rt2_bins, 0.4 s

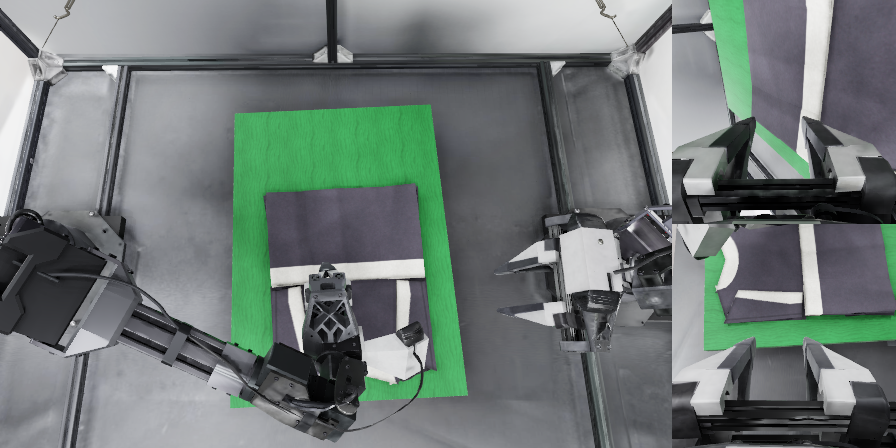R -72 -219 233, 2 67 -74, 100 -2 1, 42. L -44 6 145, 79 7 -61, -61 -3 -79, 41. Camera -156 -7 799, 29 0 -96, 0 -100 0

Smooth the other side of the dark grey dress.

0 109 156 124 93 131 113 103 142 165 144 107 153 114 102
